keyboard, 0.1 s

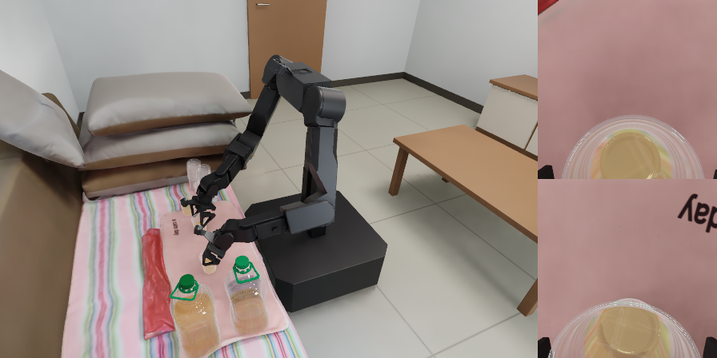R -298 949 1077, -33 91 -24, -58 0 81, 78. L -224 942 873, -55 83 10, 17 0 99, 78. Base. Camera 1018, 0 56 83, 100 0 0

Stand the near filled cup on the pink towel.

R> d1 r7 w4 z2 L> d4 r11 w4 z2
